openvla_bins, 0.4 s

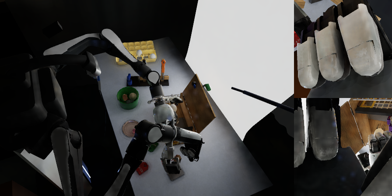R 125 239 791, -13 79 60, -86 21 -46, 89, tips 28 131 70, 32 15 79, 22 72 5, 35 72 -11, 51 70 -24. L 97 130 1050, -22 62 75, 19 79 -59, 36, tips 36 -102 73, 37 -41 74, 19 -71 12, 34 -70 -2, 41 -78 -26. Camera 1023, 0 -60 -80

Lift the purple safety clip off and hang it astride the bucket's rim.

128 128 128 128 128 128 253 128 128 128 128 128 128 128 128 128 128 128 128 128 128 128 129 129 129 129 131 128 105 128 128 128 128 128 128 128 128 128 128 128 128 128 128 128
